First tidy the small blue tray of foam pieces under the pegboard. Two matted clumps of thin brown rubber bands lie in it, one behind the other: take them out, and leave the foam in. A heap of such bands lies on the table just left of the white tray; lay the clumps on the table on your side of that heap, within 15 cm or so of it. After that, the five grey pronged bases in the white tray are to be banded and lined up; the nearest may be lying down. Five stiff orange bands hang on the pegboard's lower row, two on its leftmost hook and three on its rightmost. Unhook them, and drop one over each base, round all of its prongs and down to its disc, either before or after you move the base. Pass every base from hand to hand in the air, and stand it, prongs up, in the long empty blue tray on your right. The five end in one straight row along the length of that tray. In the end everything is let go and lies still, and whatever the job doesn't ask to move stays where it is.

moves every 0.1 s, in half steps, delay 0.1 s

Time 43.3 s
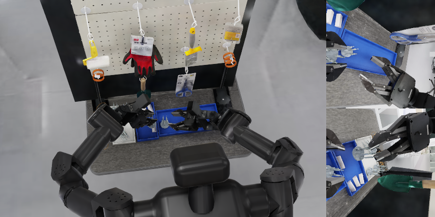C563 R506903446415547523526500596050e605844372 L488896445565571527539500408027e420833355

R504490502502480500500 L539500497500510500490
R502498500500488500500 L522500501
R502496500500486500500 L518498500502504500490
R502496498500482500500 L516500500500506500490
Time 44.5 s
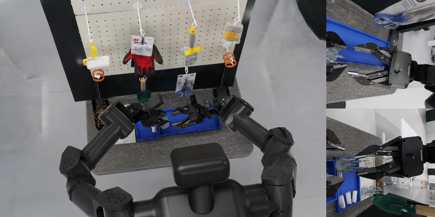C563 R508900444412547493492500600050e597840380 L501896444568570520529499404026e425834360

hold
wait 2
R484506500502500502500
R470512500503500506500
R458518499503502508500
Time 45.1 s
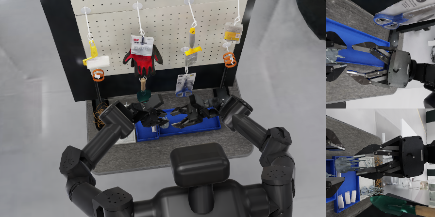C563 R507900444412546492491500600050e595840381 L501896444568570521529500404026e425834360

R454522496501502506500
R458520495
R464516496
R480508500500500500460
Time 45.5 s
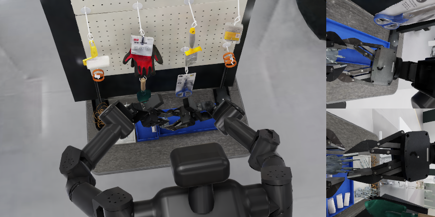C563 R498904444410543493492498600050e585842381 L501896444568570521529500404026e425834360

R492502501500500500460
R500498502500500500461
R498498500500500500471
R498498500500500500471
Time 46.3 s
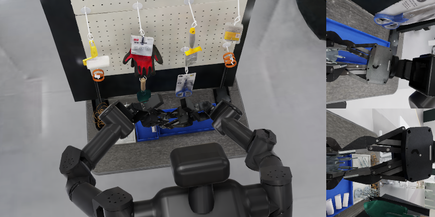C563 R496905444410543494492498600030e582842381 L501896444568571520529500404033e425834360

L502500496500500500505
L502500496
hold
hold
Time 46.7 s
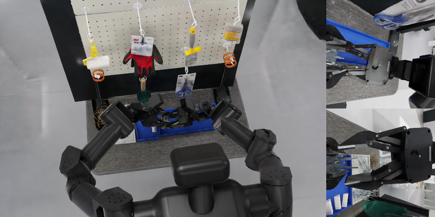C563 R496905444410543494492498600030e582842381 L501896444568571521529500404044e425834360

L490490497
L481480494
R516502502500502500490 L456468495500496500500
R532502504500506500490 L440462495500492500500
R530504504 L452474498502492500500
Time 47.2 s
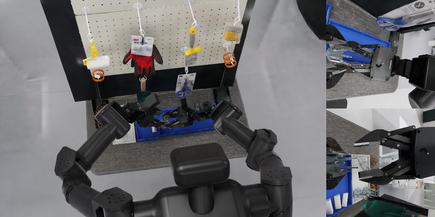C563 R498905444410543494493497600030e584842381 L495892442568571521530499405044e421832357

R525506507500516500490 L453494502502484500500
R521502513498528500490 L441508503500474500500
R522506505498522500490 L443510503500478502500
R520506502498522500490 L445512503500478500500
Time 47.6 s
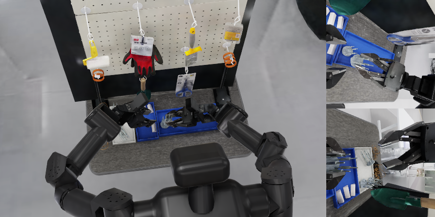C563 R502905447410543506506498600030e593843378 L484891443564571530542500409044e415831352

R515506510498530498490 L439512507500472500500
R514504504498522498490 L443514505500478502500
R514504504498522500490 L447512506500478500500
R515504512498532500490 L438514511500472498500
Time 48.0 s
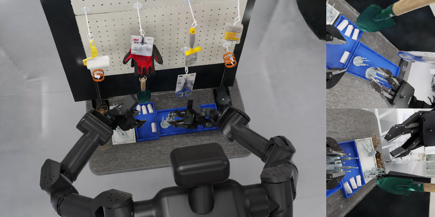C563 R505905449413544522523498597030e599845374 L474893444558571540557500418044e411831347

R512504503498522500490 L447512506500478500500
R512504501498522500490 L448516512500476502500
R516504514498532498490 L439520521500470500500e504518482
R510504503498522500490 L454516515498478500500e506516487
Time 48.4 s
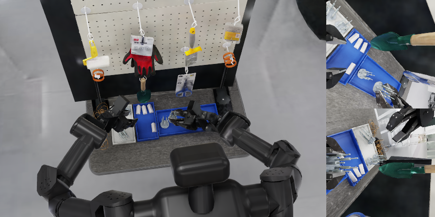C563 R507905452419545538542499591030e603846370 L463896447550570550570500429044e410832343

R510506503498522500490 L459520519498478500500
R517510512498532500490 L452522532500470500500
R508506503498522500490 L461518521500478500500
R506516501496522500490 L469520524500480500500
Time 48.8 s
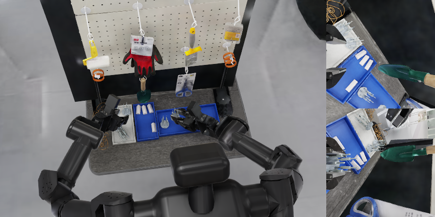C563 R510906454428546552558499581030e604848366 L453900451540571558582500443044e412835342

R509518511498528500490 L463522536500474500500
R503518504498520502490 L470520529500478498500
R500528502498512502490 L477516525500482498500
R503534506498512500490 L479516528500484500500
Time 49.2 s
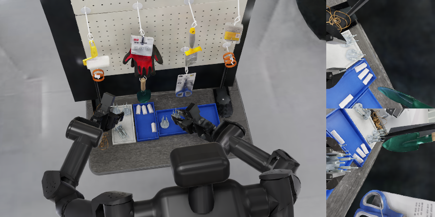C563 R511909456437546562570500572030e602851364 L447904457531571563589500455044e415838344

R502536502498510500490 L482514528500486500500
R500526502500506500490 L483508524500488500500
R502522502500506500490 L486506518500490500500
R500518502 L490504515502492500500
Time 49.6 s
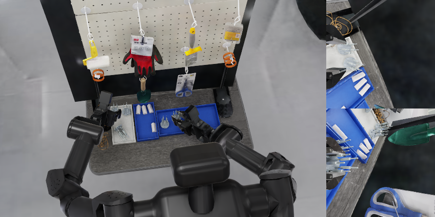C563 R512915457440547565574500567030e598853363 L443907461526571565593500464044e419839347

R498518500 L492504513502492500500
R498518500 L492504513500494500500
R498518498 L493504511500494500500
R498518498 L490502513500494500500
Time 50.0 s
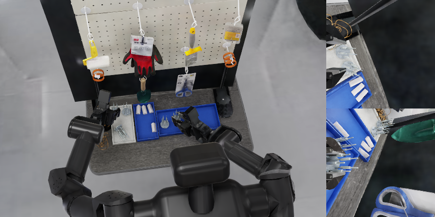C563 R512918457441547566575500566030e596854362 L442908463523571567595500468044e421840348

R498512500 L495502507
R498506500 L497498506
L500498504
L500498504
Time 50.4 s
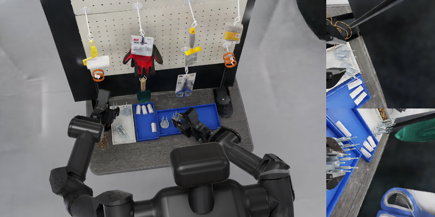C563 R511920457441547566575500566030e594854362 L441908464521571567595500470044e422840350

hold
L498498502
L498498502
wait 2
R500512500 L503512512
R502526500498500498490 L507524525
R502534498 L514534530
R500530500 L514536534
R500524500 L511532529
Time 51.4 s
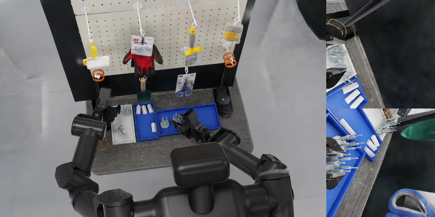C563 R512924457442548566575500567030e592854363 L442912469521571568595500470044e426840354

R498520500 L511526526
R498510500 L505514513500500500460
R498504500 L504506502500500500460
L500502500500500500468
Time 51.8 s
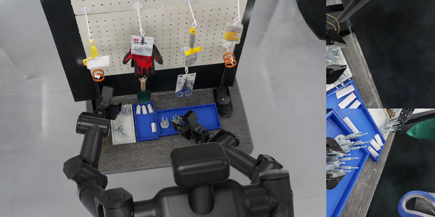C563 R512927457442548566575500566030e588855363 L444917474521571568595500470030e433840360

L500502498500500500475
L500502498500500500475
L500502498500500500475
R500500498500500500515
R500500498500500500515
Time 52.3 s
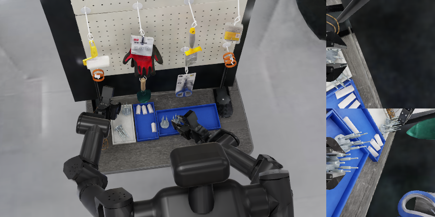C563 R512927457442548566575500566030e588855363 L444917474521570568596500470027e434840360

R500502500500500500513
R502502500
hold
hold
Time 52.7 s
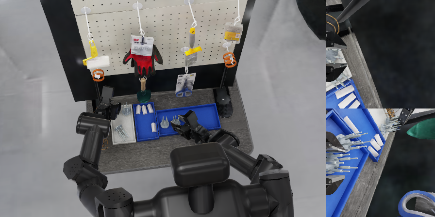C563 R512927457442548566575500567043e588855363 L444917474521570568596500470027e433840360

hold
R511494489 L500486498
R521486478 L500470496
R532472466 L505442491500504500490
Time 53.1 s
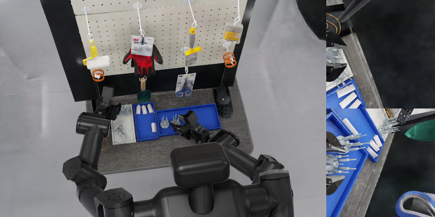C563 R512926456441547566574500567043e591855362 L444916473521571567596500470027e432840359

R539460460 L512424483502510500490
R527446473500498500500 L522432468504520500490
R514440488500496500500 L532452454502526500490
R504444498 L530474453500522500490
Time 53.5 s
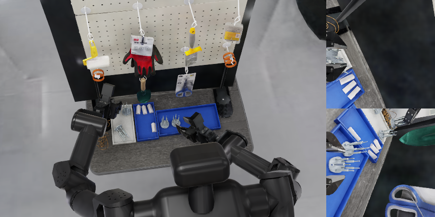C563 R517917450441548565574500567043e603853358 L447904467527571565592500462027e423838353

R498456500502486500507 L536478454500524500490
R492462497500474500507 L542478449500528500490
R496470503500478500505 L533482462502522500490
R496476503502478500500 L538486466502524502490
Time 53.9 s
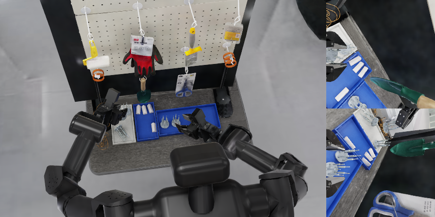C563 R516909449433548557565501576049e609850360 L454900458538571559584499446027e416836347

R490482497502470500500 L555484464502530502490
R496486502502478498500 L543484475502524500490
R497486506502480498500 L547486481502522500490
R490488497500472500500 L559488481502528500490e509504507
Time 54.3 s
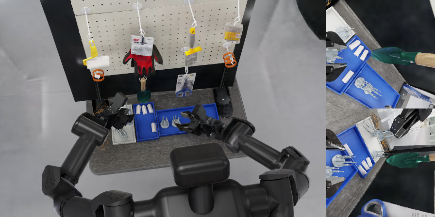C563 R514906448425547546553501585050e610847364 L462898451547571553575499434027e414835345

R496490502502478500500 L554488486502524500490e511506509
R495490505502480500500 L557490493502520498490
R490490497500474500500 L567492492500526500490
R490488501502478500500 L563492496502524500490
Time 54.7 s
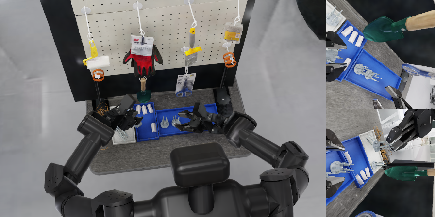C563 R512905446417547530534501594050e609844368 L474897447556571543561499421027e416836347

R490488503502478500500 L559492497502522500490
R488490499502474500500 L563494496502526500490
R490488503502478500500 L565492498502524498490
R492488503502480500500 L553494498502518500490
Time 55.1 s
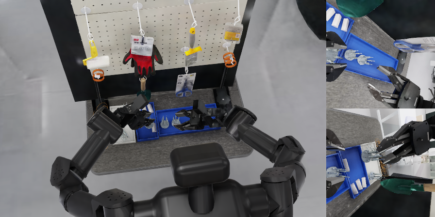C563 R511903445413547517519501598050e606843372 L485897445562571533548499412027e419836352

R492492499500482500500 L542496499502516500490
R492492501500484500500 L538494501502514500490
R492492501502488500500 L528494501500512500490
R494494503502490500500 L524494501500510500490
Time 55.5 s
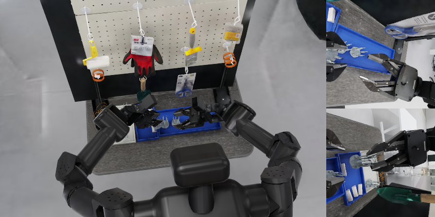C563 R509902444412547504505501600050e602841376 L494897444566571525537499407027e423836356

R496496500500492500500 L516496504502506500490
R494496501500492500500 L516496502502506500490
R494494499500490500500 L516496502502506500490
R494494499502490500500 L518494502502506500490
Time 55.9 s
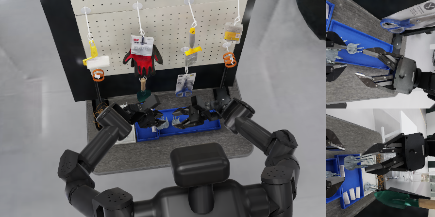C563 R509901444412547498499501600050e600841378 L497896443567571522532499405027e424836357

R494494501502488500500 L518494502502506500490
R494496499500490500500 L516494502
R494496503 L510496503
R498498502 L503496504
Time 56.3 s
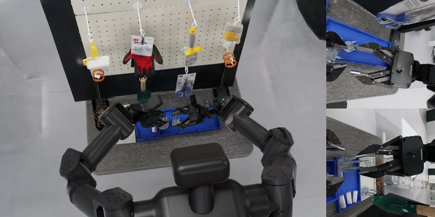C563 R508900444412547493492500600050e597840380 L500896443567571520530500404027e426836358

L502496504
L502496504
L502496504
L502498504
L502498502
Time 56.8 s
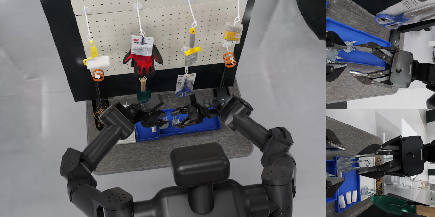C563 R508900444412547493492500600050e596840380 L500896443567571521529500404027e426836359

hold
hold
R482506500502500504500
R468514500505500509500
R454520496505500509500
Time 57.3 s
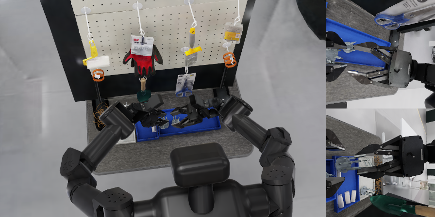C563 R506901444411545493491498600050e594840380 L500896444567571521529500404027e426835359

R450526494501502508500
R454522494
R460518495
R478508499500500500460
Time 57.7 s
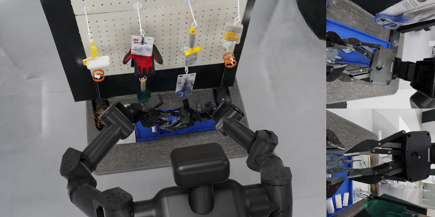C563 R498905444409542494492497600050e584842381 L500896444567571521529500404027e426835359

R490500501500500500460
R500500502500500500461
R502500500500500500472
R502500500500500500472
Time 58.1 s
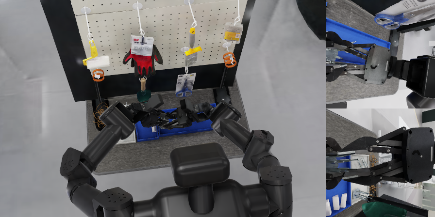C563 R495906443409542494492497600029e580842381 L500896444567571521529500404027e426835359

R500500500500500500472
L500500500500502500519
L500500500500502500519
L498500500500500500516
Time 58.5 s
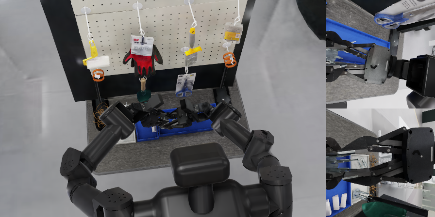C563 R495906443409542494492497600029e580842381 L501896444568571520529500404033e426835359

L498502500498500500505
hold
hold
hold
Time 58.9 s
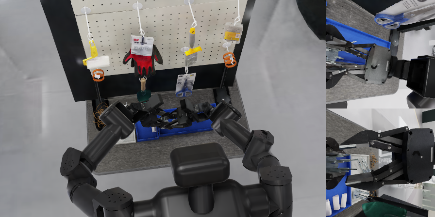C563 R496906443409542494492497600029e580842381 L500896444567571520529500404044e426835359

L492490497
L485482494
R518500502500502500490 L463470493502496500500
R534500504500506500490 L448462494502492500500
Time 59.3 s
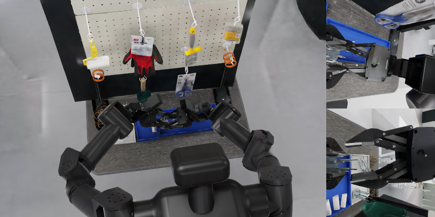C563 R496905443409542494492496600029e581842381 L499893443568571520529499404044e424834358

R551504514498522498490 L434482500500482500500
R554504519496532498490 L433502508500474500500
R553504514496536498490 L433516508498468500500
R547506514498538498490 L437518508500468500500
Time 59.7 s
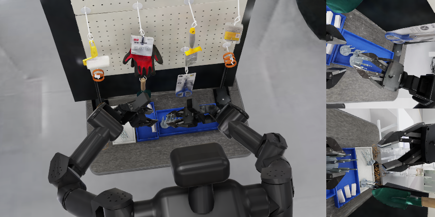C563 R502905446410542506505497600029e592844378 L488890443565571528539500408044e417833353

R543504511498536500490 L438522511500468500500
R543504511496536500490 L438524513498468500500
R541504513496538498490 L439526519498468500500
R539504513496538498490 L439528525500468500500
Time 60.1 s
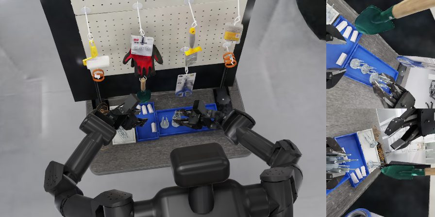C563 R512906451416544533535498593029e604845370 L474895447556570544562500421044e415835347

R539506511496538498490 L442532529500468500500
R541508513496538498490 L448532534498468500500
R537516513496536500490 L451534540498470500500
R533520512498532500490 L457532541498472500500
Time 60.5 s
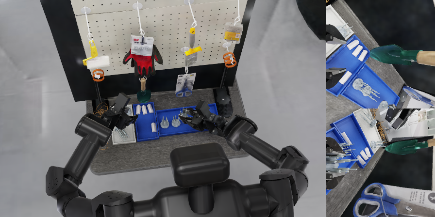C563 R519906455429546554560499580029e609847365 L463901454544571555578501437044e417838346

R522518505498522500490 L470522529500480498500e527520507
R510524503498514500490 L479516524500486498500e523516507
R507532507498510500490 L479518522498486500500
R507536505498510500490 L481516522500488500500
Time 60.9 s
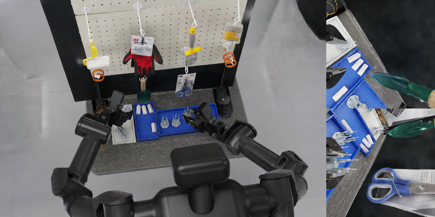C563 R524911457438546563571500570029e608849362 L457905459537571560586500448044e421841348

R505528505498508500490 L485510520500490500500
R504520502498506500490 L486508514500492500500
R502516502 L491504511
R502516502 L491504509500496500500
